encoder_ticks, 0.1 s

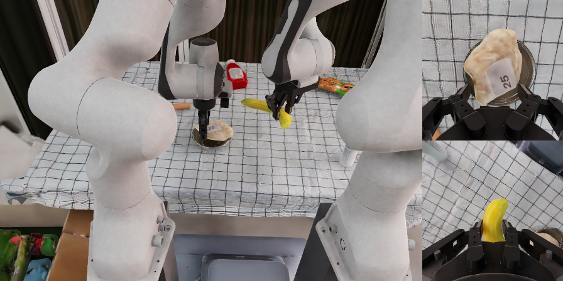R joints 9 28 3 -142 -8 170 125, 448 -139 155, 1 0 -100, -49 87 0, 35. L joints -25 47 4 -126 -23 172 48, 473 109 57, -1 1 -100, -100 3 1, 85. Camera -447 65 903, 71 2 -70, 2 -100 0
2148,2366,2086,438,1958,3977,3476,35,1761,2583,2098,611,1786,4005,2592,85

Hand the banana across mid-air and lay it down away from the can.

2148,2366,2086,438,1958,3977,3476,0,1761,2583,2098,611,1786,4005,2592,85
